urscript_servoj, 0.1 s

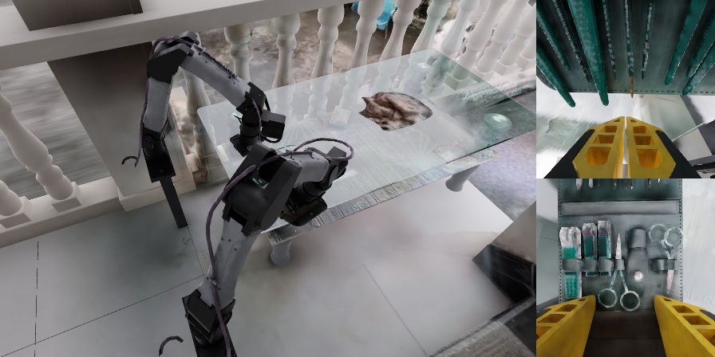R joints 26 123 87 -48 -25 -76, 345 -58 16, -11 43 -90, 97 25 0, 61. L joints -31 112 72 -60 -13 44, 284 190 16, -2 29 -96, -97 -24 -5, 0. Camera 39 -555 791, 26 59 -76, 92 -40 0
servoj([0.4600, 2.1548, 1.5161, -0.8321, -0.4370, -1.3351]) # right
rq_move(90) # right
servoj([-0.5327, 1.9530, 1.2549, -1.0434, -0.2321, 0.7662]) # left
rq_move(255) # left

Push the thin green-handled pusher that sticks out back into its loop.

servoj([0.4596, 2.1686, 1.5206, -0.8392, -0.4314, -1.3371]) # right
rq_move(92) # right
servoj([-0.5164, 1.9431, 1.2663, -1.0303, -0.2524, 0.7912]) # left
